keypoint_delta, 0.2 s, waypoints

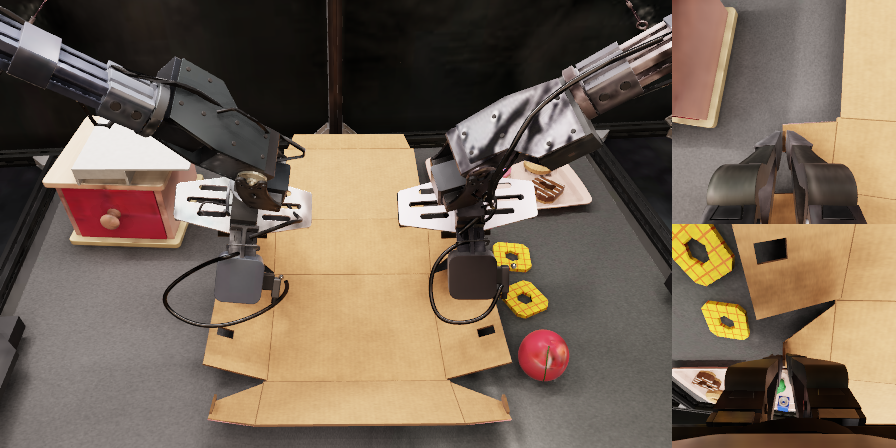R 162 486 507, 18 88 45, -98 16 8, 3. L -120 484 506, -20 87 45, 98 18 10, 2. Camera 530, 0 69 73, 100 0 0

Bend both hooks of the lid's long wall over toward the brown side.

R482501501527493493537496495 L515502502468496497478494496
